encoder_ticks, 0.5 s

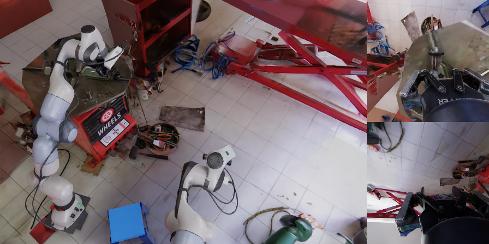R joints -1 -64 -7 -159 -5 126 -5, 349 -432 -99, 49 -1 -87, -1 100 -2, 88. L joints -9 22 2 -50 -1 81 -86, 654 293 43, 16 -4 -99, -97 18 -16, 63. Camera -377 -455 1252, 55 16 -82, 28 -96 0
2035,1323,1963,240,1988,3476,1991,88,1947,2294,2076,1479,2035,2968,1064,63

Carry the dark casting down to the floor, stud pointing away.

2035,1323,1963,240,1988,3476,1991,88,1945,2265,2076,1402,2037,3013,1076,62
